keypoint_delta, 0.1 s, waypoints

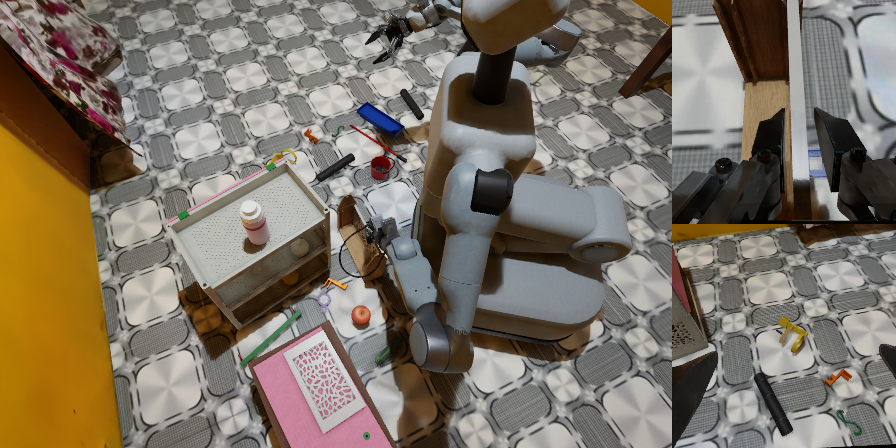R 113 831 1154, -81 57 -16, -22 -2 98, 101. L 118 1217 683, -28 70 66, 92 1 39, 19. Camera 1366, 0 87 50, 100 0 0

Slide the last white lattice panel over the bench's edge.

L510468477505501502497502498
